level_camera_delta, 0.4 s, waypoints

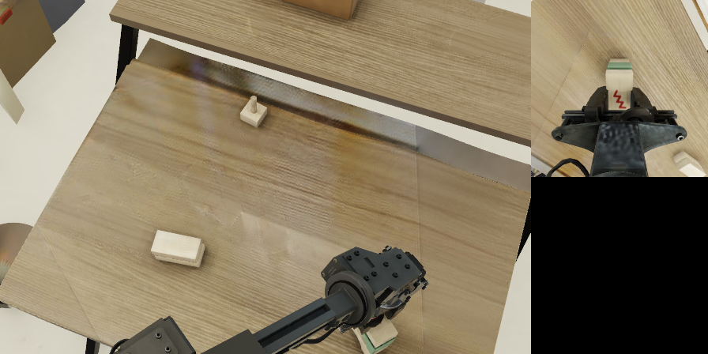R 126 765 207, 0 100 0, -88 0 -48, 29. Camera 847, 0 89 45, 100 0 0

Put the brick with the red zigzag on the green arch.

R500504500499499500511
